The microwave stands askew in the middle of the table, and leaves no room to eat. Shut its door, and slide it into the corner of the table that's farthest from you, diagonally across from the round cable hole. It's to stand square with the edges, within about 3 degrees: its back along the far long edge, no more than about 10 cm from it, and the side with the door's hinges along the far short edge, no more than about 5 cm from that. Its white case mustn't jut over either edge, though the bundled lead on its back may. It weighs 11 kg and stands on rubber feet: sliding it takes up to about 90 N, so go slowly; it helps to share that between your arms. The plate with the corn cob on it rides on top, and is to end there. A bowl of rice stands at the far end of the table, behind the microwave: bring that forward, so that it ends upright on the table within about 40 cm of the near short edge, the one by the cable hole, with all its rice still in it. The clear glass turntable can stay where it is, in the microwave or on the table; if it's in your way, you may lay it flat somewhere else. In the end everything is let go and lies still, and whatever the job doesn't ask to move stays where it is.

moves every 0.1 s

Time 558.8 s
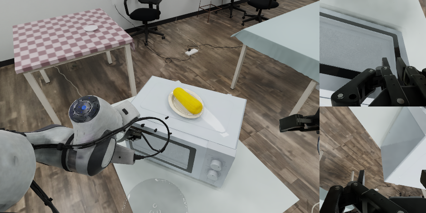C545 R589605333502588547400499506088e568562185 L466650362512590542401507514019e434535240

L469507505491499495500
L478507503493500496500
L478508504492500496500
L477509505492499495500
L472509507491499494500
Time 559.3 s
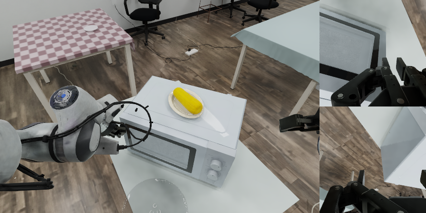C545 R589605333502588547400499506088e568562185 L452651367513592537401510508019e431535244

L480508505493500495500
L480508506493500494500
L480508507492500494500
L475509509492499493500
L483507506493500494500
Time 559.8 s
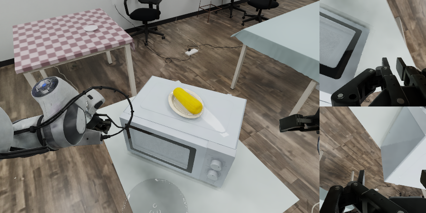C545 R589605333502588547400499506088e568562185 L438653372514594532401514502019e430535251

L483508511493500494500
L485509515492500493500
L481510520492499493500
L489509516493500494500
L495510523494500494500
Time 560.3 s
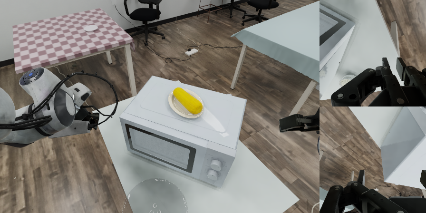C545 R589605333502588547400499506088e568562185 L426655379515595527402517496019e431536262

L503511530494500494500
L505511535495501494500
L511512540495501495500
L517513544495502495500
L521513542496502495500
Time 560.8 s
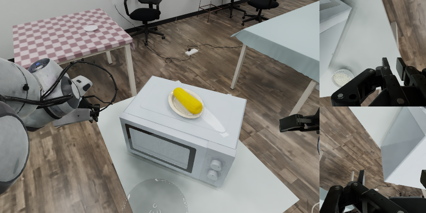C545 R589605333502588547400499506088e568562185 L424658393516596523402519491019e436540277

L526512544497502495500
L528511544497502494500
L529509541497502494500
L529508542497501494500
L529508544497501494500
